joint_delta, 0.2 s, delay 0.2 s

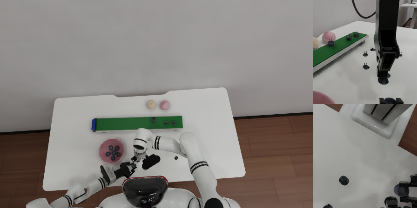R joints 81 116 -142 -57 77 71 224, 255 58 86, -8 13 -99, -48 86 15, 1. L joints -3 -87 160 74 -13 27 -14, 222 94 52, 40 -75 -52, -88 -48 1, 23. Camera 65 -43 1296, 40 -2 -92, -8 -100 -1

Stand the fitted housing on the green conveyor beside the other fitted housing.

R529508472518531473510499 L507516490526511487494494
